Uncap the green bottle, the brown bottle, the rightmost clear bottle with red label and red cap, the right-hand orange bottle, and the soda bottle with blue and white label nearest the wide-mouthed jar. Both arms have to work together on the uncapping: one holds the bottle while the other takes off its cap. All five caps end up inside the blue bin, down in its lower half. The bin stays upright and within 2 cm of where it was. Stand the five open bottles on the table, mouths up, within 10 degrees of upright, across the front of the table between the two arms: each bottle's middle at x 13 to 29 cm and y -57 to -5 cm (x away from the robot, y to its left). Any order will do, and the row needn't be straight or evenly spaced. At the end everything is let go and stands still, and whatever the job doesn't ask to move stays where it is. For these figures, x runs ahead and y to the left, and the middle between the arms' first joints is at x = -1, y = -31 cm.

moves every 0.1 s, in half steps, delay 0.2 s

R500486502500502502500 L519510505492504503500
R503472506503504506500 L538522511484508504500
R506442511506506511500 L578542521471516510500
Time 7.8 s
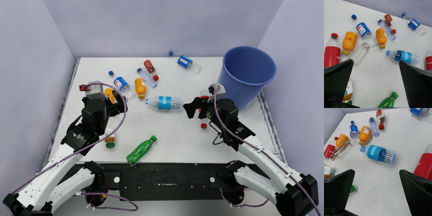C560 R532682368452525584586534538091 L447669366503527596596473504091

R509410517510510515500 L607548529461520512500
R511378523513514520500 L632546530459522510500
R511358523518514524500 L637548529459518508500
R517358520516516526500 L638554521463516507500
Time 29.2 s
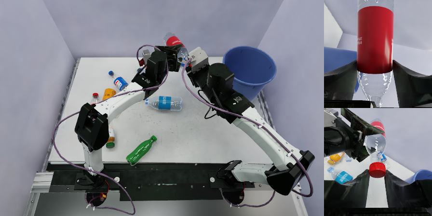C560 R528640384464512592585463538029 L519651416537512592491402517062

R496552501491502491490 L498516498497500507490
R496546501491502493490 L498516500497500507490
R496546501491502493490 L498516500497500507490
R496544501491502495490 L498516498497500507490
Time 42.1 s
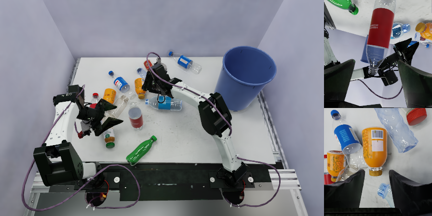C560 R477714413455562564586550512049 L450691357563576514459517590085

R493494507505502503500 L497504492
R493494507505502503500 L497504492
R493494507505502503500 L497502492
R493494507 L497502494
R495498505 L497502494
R496500503 L497502494
L497502494
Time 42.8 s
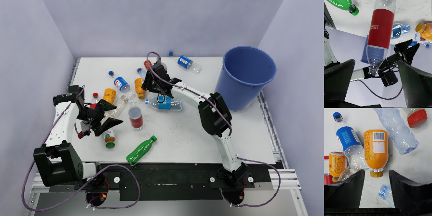C560 R476713414454561565585551512049 L450691357563577514459517590085

L497502494
L497502494
L499502494
L499502496
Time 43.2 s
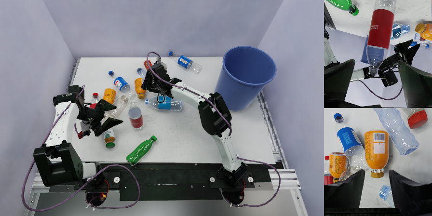C560 R476713414454560565585551512049 L450691357563577514459517590085

hold
hold
hold
hold
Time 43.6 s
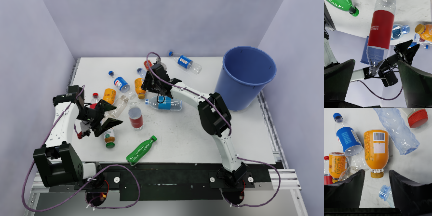C560 R476714414455561565585551512049 L449691357562577514459517589085

R479516511501498504530
R464532517499496506530
R458536520499494508522
R456528520501494508500
R458502520503494510500
